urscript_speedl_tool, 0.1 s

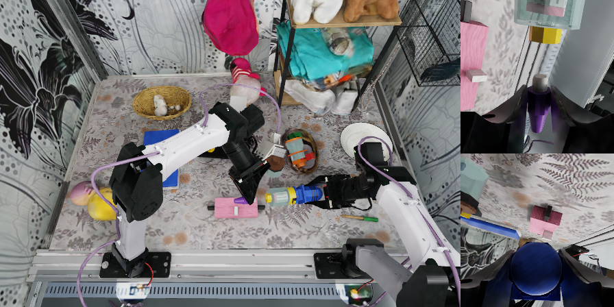R 203 747 293, -50 84 21, 7 28 -96, 42. L 31 703 271, 48 72 -51, 31 -68 -66, 22. Camera 852, -3 86 50, 100 3 0

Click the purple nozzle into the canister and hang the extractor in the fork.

speedl(in_tool([0.000, 0.000, 0.000, 0.00, 0.00, 0.00]), a=5) # right
rq_move(255) # right
speedl(in_tool([0.046, -0.005, 0.013, 0.02, -0.02, -0.01]), a=5) # left
rq_move(255) # left
